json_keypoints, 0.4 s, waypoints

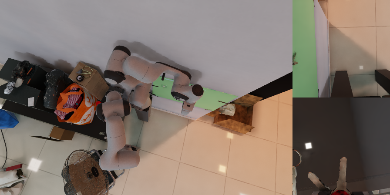R -292 196 54, -1 -1 -100, 19 98 -1, 20. L 326 250 495, -2 1 -100, 0 -100 -1, 78. Camera 139 -104 1561, -9 28 -96, 96 28 0
{"right": {"points": [-290.8, 197.0, 174.1, -295.2, 176.3, 54.3, -287.8, 215.7, 53.9]}, "left": {"points": [327.9, 248.6, 615.2, 325.9, 200.7, 494.8, 326.3, 298.7, 495.6]}}

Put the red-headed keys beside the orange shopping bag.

{"right": {"points": [-311.0, 36.5, 178.6, -314.3, 17.7, 58.6, -306.9, 54.2, 58.5]}}
